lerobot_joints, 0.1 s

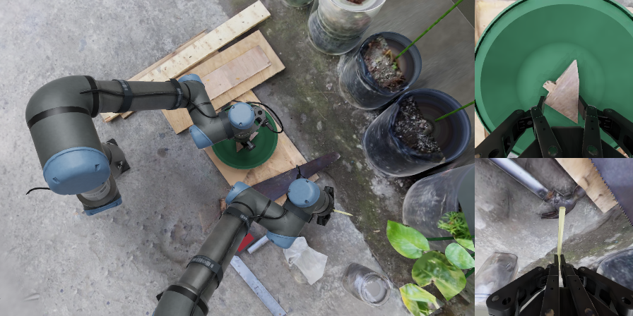R joints -64 -106 -114 -41 61 250, 615 -285 123, 34 -36 -87, 73 69 0, 5. L joints -98 -108 -116 -46 90 -17, 487 100 42, -1 1 -100, 15 -99 -1, 59. Camera 339 -129 1202, 9 15 -99, 86 -52 0
{"right_j1.pos": -63.5, "right_j2.pos": -105.9, "right_j3.pos": -113.7, "right_j4.pos": -41.3, "right_j5.pos": 61.4, "right_j6.pos": 250.0, "right_grip.pos": 6, "left_j1.pos": -97.7, "left_j2.pos": -107.9, "left_j3.pos": -116.3, "left_j4.pos": -46.0, "left_j5.pos": 90.4, "left_j6.pos": -17.2, "left_grip.pos": 68}

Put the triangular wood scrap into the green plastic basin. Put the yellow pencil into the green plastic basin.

{"right_j1.pos": -63.5, "right_j2.pos": -105.4, "right_j3.pos": -114.1, "right_j4.pos": -40.5, "right_j5.pos": 61.7, "right_j6.pos": 248.1, "right_grip.pos": 0, "left_j1.pos": -97.7, "left_j2.pos": -109.0, "left_j3.pos": -116.9, "left_j4.pos": -44.3, "left_j5.pos": 90.5, "left_j6.pos": -17.1, "left_grip.pos": 22}
